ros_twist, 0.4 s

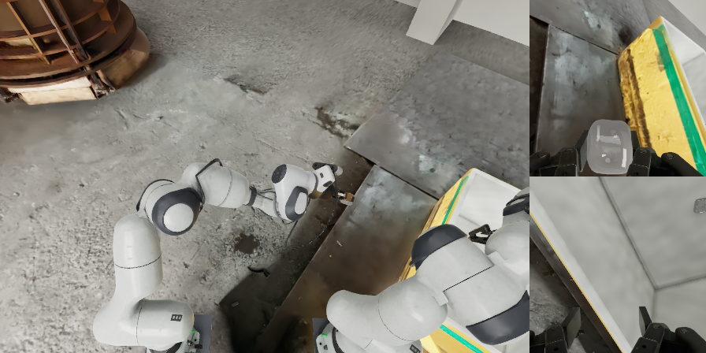R 252 -713 409, 8 37 -92, -86 -45 -25, 65. L 469 -326 385, 12 -80 -59, -56 -54 62, 45. Camera -111 -2 1353, 57 0 -82, 2 -100 2

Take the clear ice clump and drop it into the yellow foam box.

right_twist: {linear: {x: 0.087, y: 0.119, z: 0.001}, angular: {x: 0.36, y: -0.04, z: -0.08}}
right_gripper: {position: 0.065}
left_twist: {linear: {x: 0.005, y: -0.014, z: 0.020}, angular: {x: -0.06, y: -0.01, z: 0.02}}
left_gripper: {position: 0.005}
